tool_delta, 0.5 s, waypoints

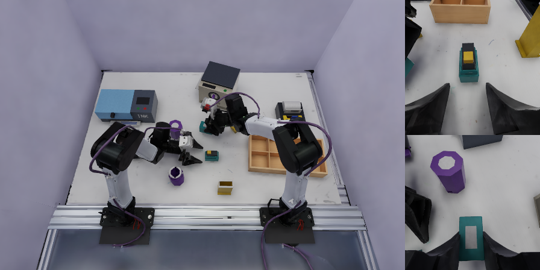R 13 897 519, -81 53 26, 31 1 95, 35. L -16 927 402, 98 21 -5, -5 0 -100, 61. Camera 957, -1 88 47, 100 1 0

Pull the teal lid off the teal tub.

R484500510500500500465 L500500500500500500501
